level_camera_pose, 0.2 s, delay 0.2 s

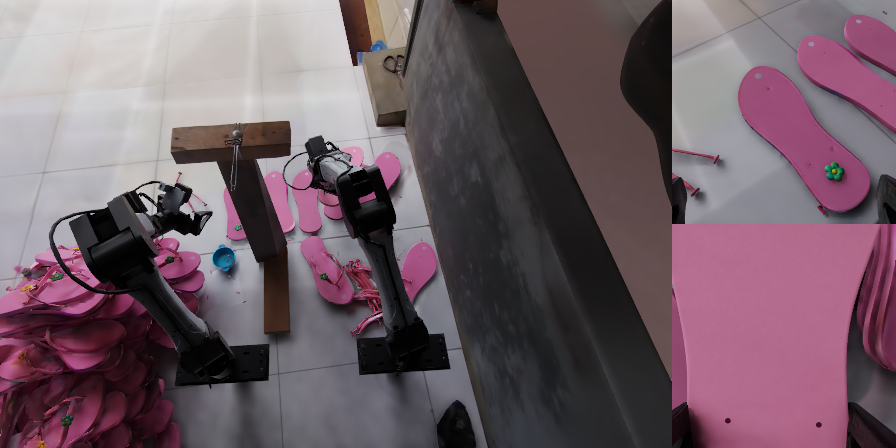R -7 981 637, 12 93 36, 93 2 -36, 70. L -409 914 524, 40 57 72, 88 -1 -48, 95. Camera 1089, 0 89 46, 100 0 0
R498745409512593536593502464070 L398729381540557572588499452095

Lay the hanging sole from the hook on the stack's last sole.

R499751411512594531593500464040 L398729381540557572588499452096
